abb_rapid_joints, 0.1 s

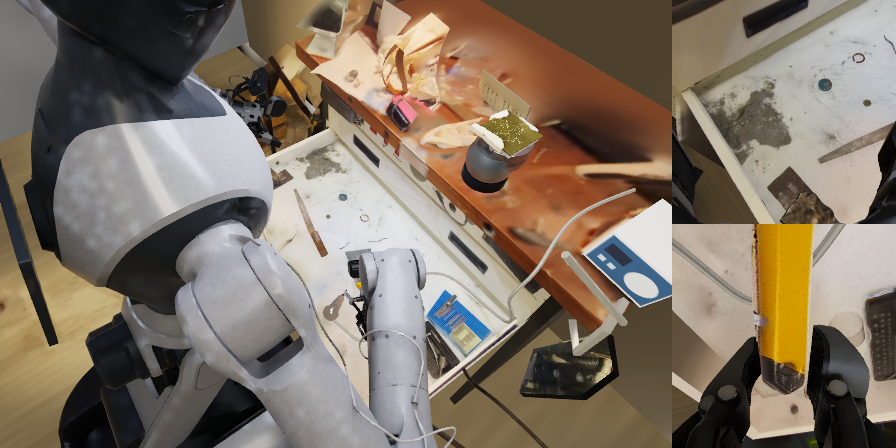R joints -68 -29 45 -127 -42 -11 88, 234 -239 72, -2 0 -100, 91 -40 -2, 32. L joints 39 7 11 -120 31 1 32, 327 294 195, 76 -55 -34, -59 -81 0, 120. Camera -25 -457 933, 32 47 -82, 83 -56 0
T_ROB_R: MoveAbsJ [-68.2,-28.9,44.6,-127.4,-41.8,-10.9,87.6], vmax, fine, tool0;
T_ROB_R: g_MoveTo 31.9;
T_ROB_L: MoveAbsJ [38.6,6.7,10.7,-119.9,31.2,1.0,32.4], vmax, fine, tool0;
T_ROB_L: g_MoveTo 120.1;

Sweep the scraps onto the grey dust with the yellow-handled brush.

T_ROB_R: MoveAbsJ [-49.3,-28.5,27.2,-124.6,-38.6,-15.0,87.7], vmax, fine, tool0;
T_ROB_R: g_MoveTo 0.0;
T_ROB_L: g_MoveTo 120.6;
